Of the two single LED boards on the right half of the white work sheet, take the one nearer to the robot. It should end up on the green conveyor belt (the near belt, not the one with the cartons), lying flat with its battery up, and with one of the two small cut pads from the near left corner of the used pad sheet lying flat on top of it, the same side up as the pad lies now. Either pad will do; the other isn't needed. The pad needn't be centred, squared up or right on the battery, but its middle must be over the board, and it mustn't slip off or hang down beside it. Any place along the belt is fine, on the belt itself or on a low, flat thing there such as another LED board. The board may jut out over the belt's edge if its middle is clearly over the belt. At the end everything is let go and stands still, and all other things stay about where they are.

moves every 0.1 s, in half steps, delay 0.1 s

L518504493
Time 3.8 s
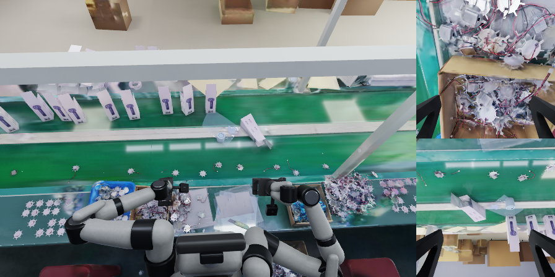C555 R563736354497582557400498497089e606732269 L454783355500600502507502400089e402697297

L533508490500502500500
L569512480500524500491
L589516477500544500491
L608524468498556500483e539502560
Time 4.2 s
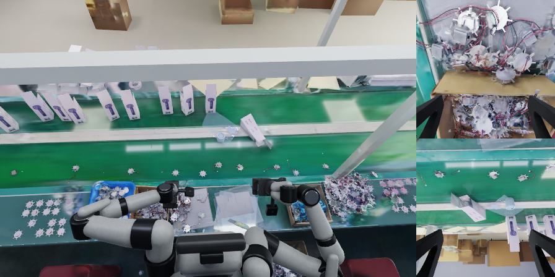C555 R563736354497582557400498497089e606732269 L462786351499600500497500400082e405699302

L612528474502560500487e550502573
L601546480502560500485
L597560484502560498492
L573568482500550500500
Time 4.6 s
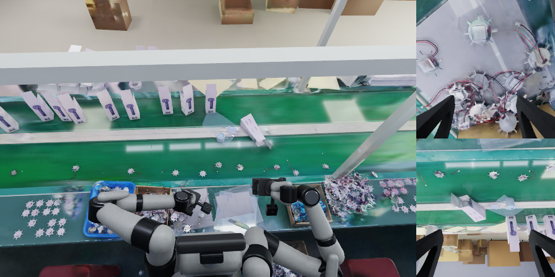C555 R563736354497582557400498497089e606732269 L484794343500600499456499410059e413703314

L559566485498542500500
L534552494500522502500
L520540495500506502500
L508520498
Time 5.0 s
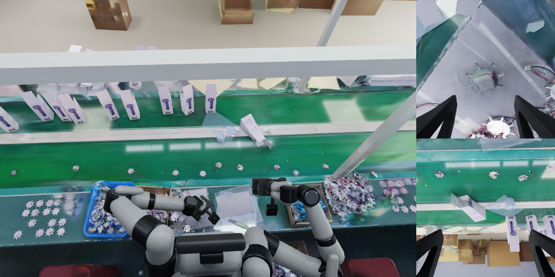C555 R563736354497582557400498497089e606732269 L494805341500600498436499423057e421710323

L500510502
L498504504
L498504504
L498504504
L498504504
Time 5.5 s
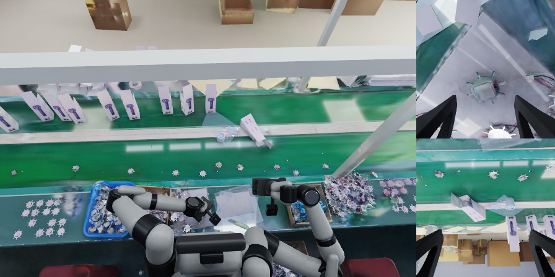C555 R563736354497582557400498497089e606732269 L495806340499600498436498423057e422712323

L498502502
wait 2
L498506500
L498510498
L500510496
L502508496500502498500
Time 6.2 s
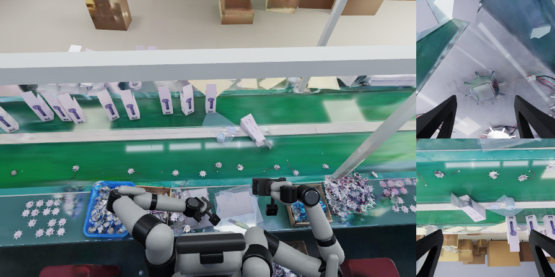C555 R563736354497582557400498497089e606732269 L495808340499600498436498423057e422712323

L502510498
L500510500
L500510498
L504510498
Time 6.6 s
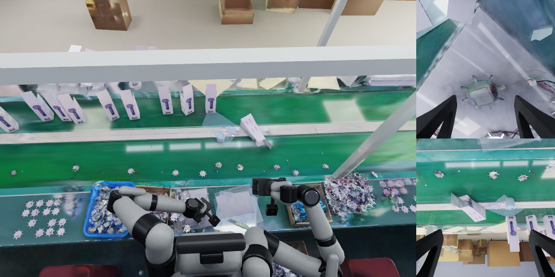C555 R563736354497582557400498497089e606732269 L494809340499600498436498423057e422713323

L504508498
L502506498
L502504500
L502506500
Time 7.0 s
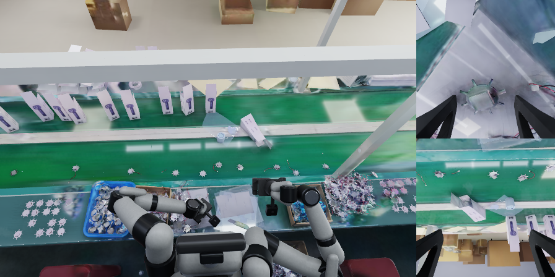C555 R563736354497582557400498497089e606732269 L494811340499600498436498423057e423714324

L502508500
L502508500
L500500500
L500500500
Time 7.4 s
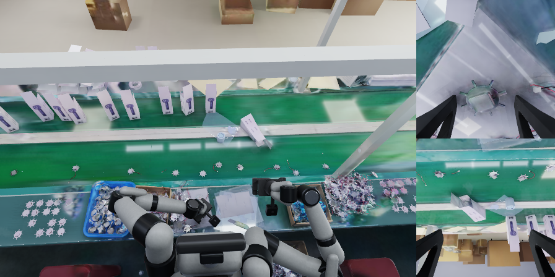C555 R563736354497582557400498497089e606732269 L495811340499600499436499423057e423715324

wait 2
L500500500500500500495
L500500500500500500495
L500502498500500500492
L500502498500500500492
L500502498498500500492
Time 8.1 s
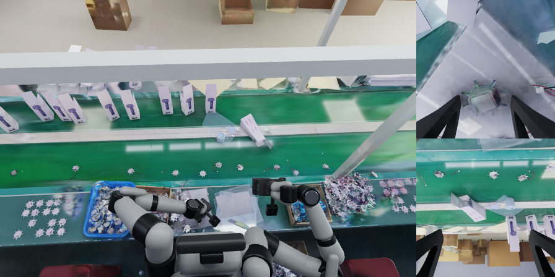C555 R563736354497582557400498497089e606732269 L495811340499600499436499423048e423715324

L500502498498500500492
L500500500500500500492
L500500500500500500492
L500502498500500500492
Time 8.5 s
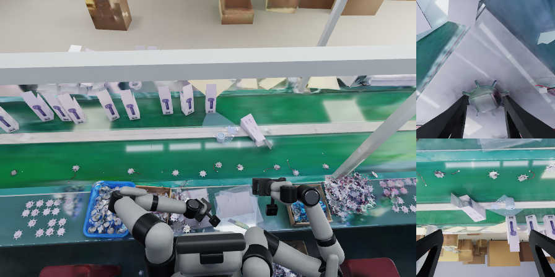C555 R563736354497582557400498497089e606732269 L495811340499600499436499423037e423715324

L500502498500500500495
L498482508498500500495
L495464518498500500506
L485452559
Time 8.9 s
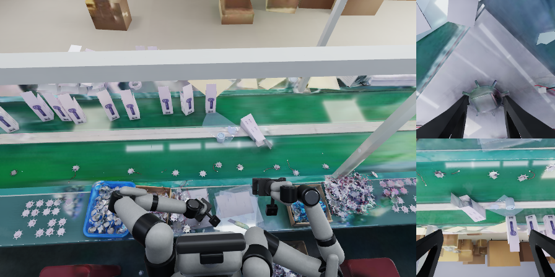C555 R563736354497582557400498497089e606732269 L495810341499600498436498423036e423714324

L476448597
L463466628
L454486634502500502500
L458496632
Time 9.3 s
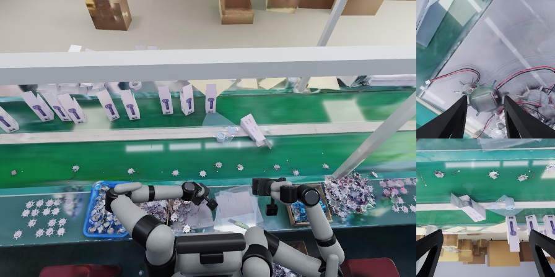C555 R563736354497582557400498497089e606732269 L490802361500600499435499424036e422709324

L467500628
L477512623
L477528615496502498500
L483546583
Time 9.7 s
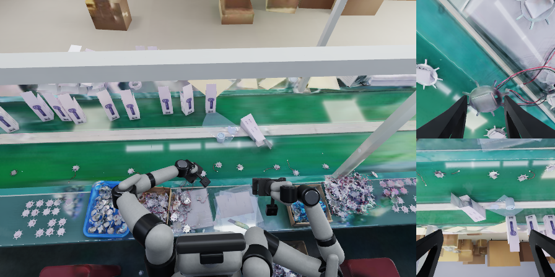C555 R563736354497582557400498497089e606732269 L482803390500600500436500423036e427712329

L493554556
L505546522
L512528509
L508512508
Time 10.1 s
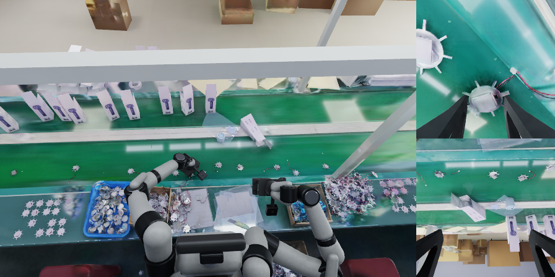C555 R563736354497582557400498497089e606732269 L479813400499600498435498424036e434720333

L505506510
L502504502
L502504498
hold
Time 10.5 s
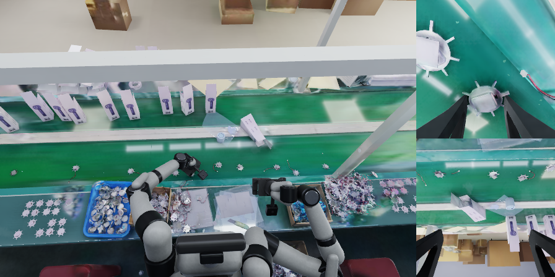C555 R563736354497582557400498497089e606732269 L480813401499600499435499424036e436721334

hold
hold
hold
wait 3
L502500498500500500518
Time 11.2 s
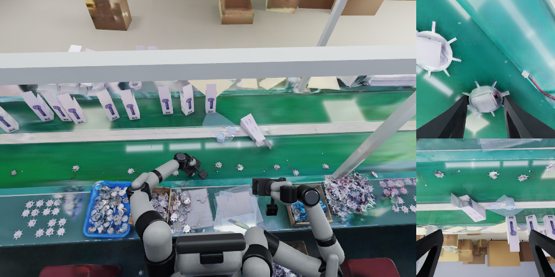C555 R563736354497582557400498497089e606732269 L480813401500600499435500424036e435721334

L502498498500500500518
L502482494500500500512
L505466486
L516446461
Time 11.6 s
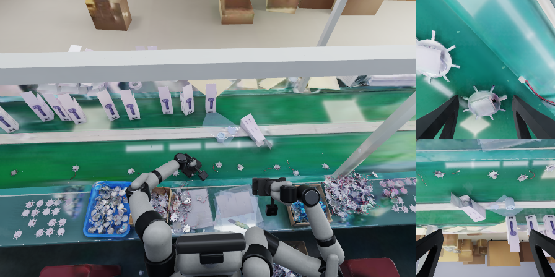C555 R563736354497582557400498497089e606732269 L482813399501600498434500425053e434720333

L519430443502502502500
L535444414502510502495
L538466398502512504495
L543482384500514502492
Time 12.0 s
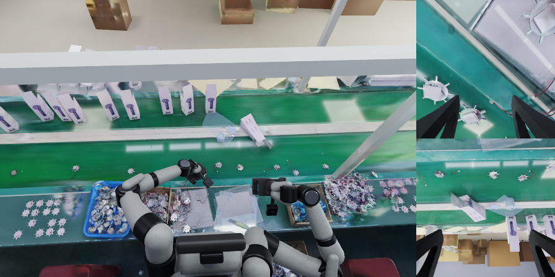C555 R563736354497582557400498497089e606732269 L489804383501600498430500428050e428713329

L547488386500514502492
L546486392502514502492
L550484397506514500492
L552490393504512500492
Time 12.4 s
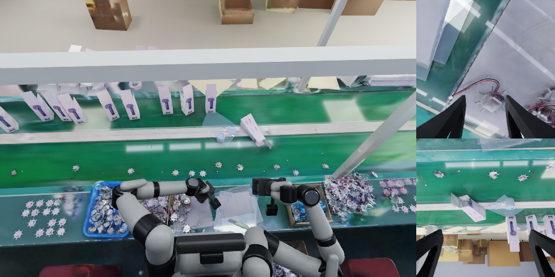C555 R563736354497582557400498497089e606732269 L499803357500600496423498436037e426711327

L552494389502510502500
L554500403504506500500
L549508415
L533516448
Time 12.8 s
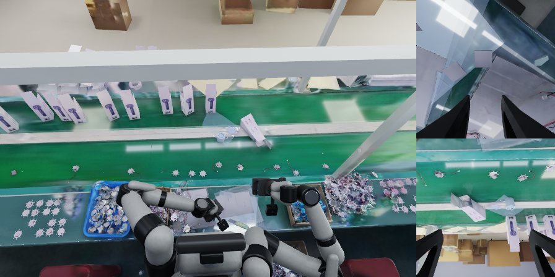C555 R563736354497582557400498497089e606732269 L508804335499600498420498439031e430713329

L522520465
L508510494
L500504504
L498498508
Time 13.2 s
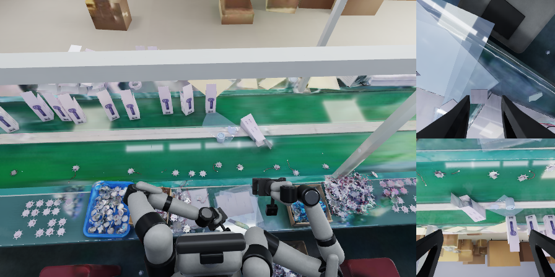C555 R563736354497582557400498497089e606732269 L513807328500600497420498440031e434718331

L498498508
L498498508
L498498508
L498498508
L498498508
L498498506
L498500504
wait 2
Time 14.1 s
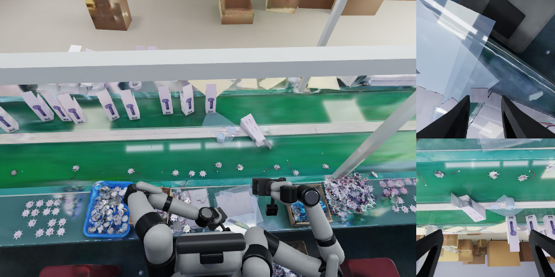C555 R563736354497582557400498497089e606732269 L512807328500600498420498440031e434718331

L500504504
L502508506
L502506504
L504506504
L504508504
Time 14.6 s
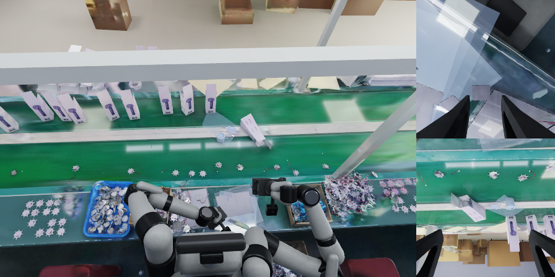C555 R563736354497582557400498497089e606732269 L512808330499600499420498439031e435718331

L504508502
L504508500
L506510500500504498500
L504508498
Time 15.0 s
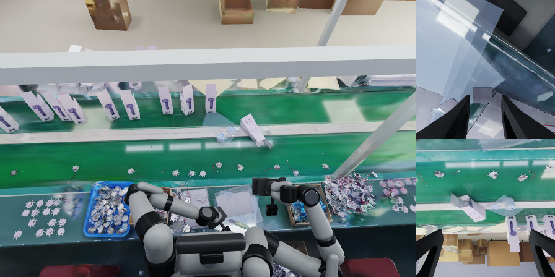C555 R563736354497582557400498497089e606732269 L512810330499600499420498440031e435719331

L502506498
L502506498
L502506496
L502504496
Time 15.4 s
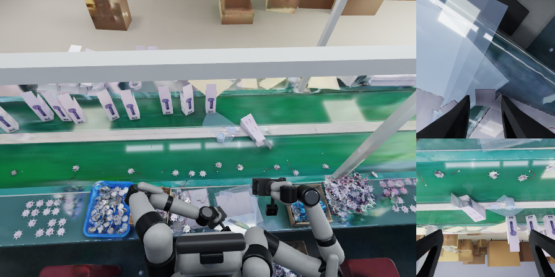C555 R563736354497582557400498497089e606732269 L512811331499600499420499440031e435720331

L500500500
hold
hold
hold
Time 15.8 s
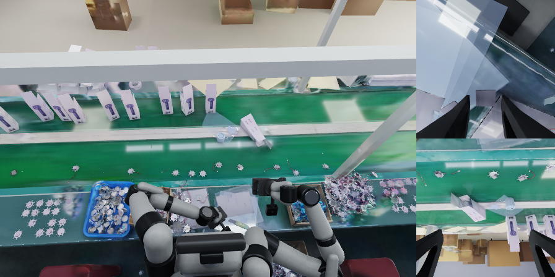C555 R563736354497582557400498497089e606732269 L513811331500600499419499441031e435720331

L500502500500500500495
L500502500500500500495
L498502500500498500492
L498502500500498502492
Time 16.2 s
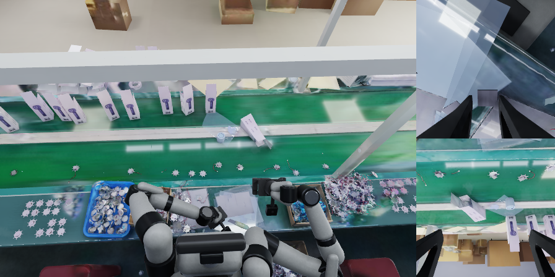C555 R563736354497582557400498497089e606732269 L513811331500600499419500441025e435720331

L500502500500500500492
L498502500500500500492
L498502498500500500492
L498502500500498500495
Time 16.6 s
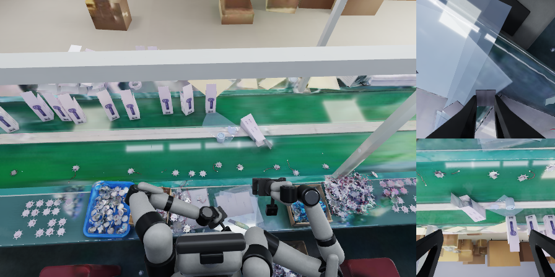C555 R563736354497582557400498497089e606732269 L513811331500600500419500441017e435720331

L496484506500498500495
L493466514500500500506
L475454547
L461448578
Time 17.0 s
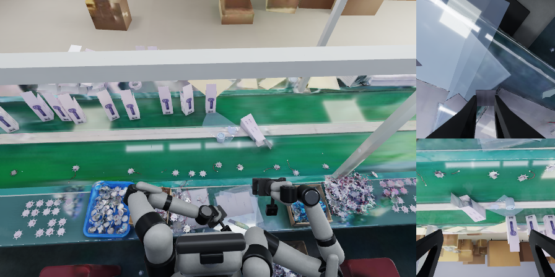C555 R563736354497582557400498497089e606732269 L512808333501600499419500441017e433717330

L440466605
L433484612
L427498620500496504500
L431498616
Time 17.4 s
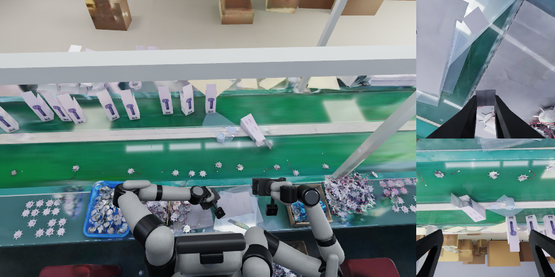C555 R563736354497582557400498497089e606732269 L503802354501600500419501442017e427709328

L435498614
L437500613
L439504613
L446510605
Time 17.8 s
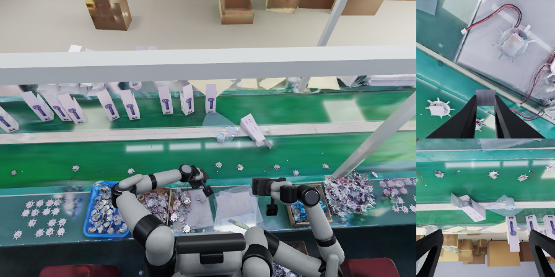C555 R563736354497582557400498497089e606732269 L489801380500600501420501440017e427709328

L461520588
L468528576
L483534543
L495532520
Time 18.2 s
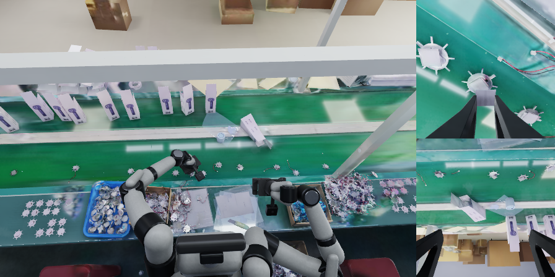C555 R563736354497582557400498497089e606732269 L479804400500600501420501440017e432713333

L506518504
L510506503
L506498502
L504498502
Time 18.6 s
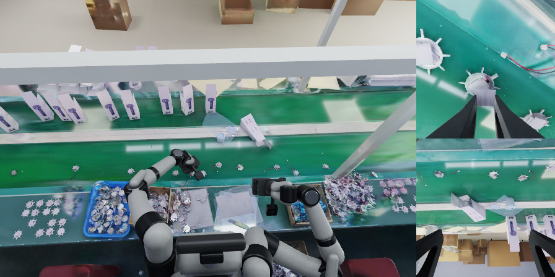C555 R563736354497582557400498497089e606732269 L478808401500600500420499440017e435716334

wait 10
L504506500
L504514502
L504518502
L504518502
